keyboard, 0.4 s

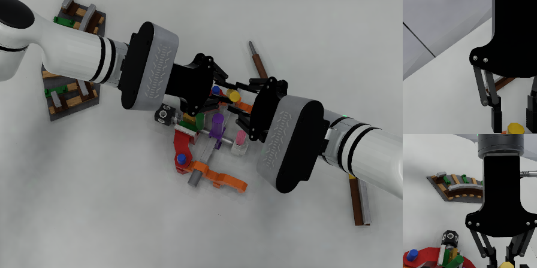R 58 601 282, -55 61 57, 30 -50 81, 29. L 38 629 306, 78 62 9, -30 50 -81, 14. Camera 790, 0 93 35, 100 0 0

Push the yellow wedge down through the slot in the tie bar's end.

R> a6 f6 w6 x1 L> x14
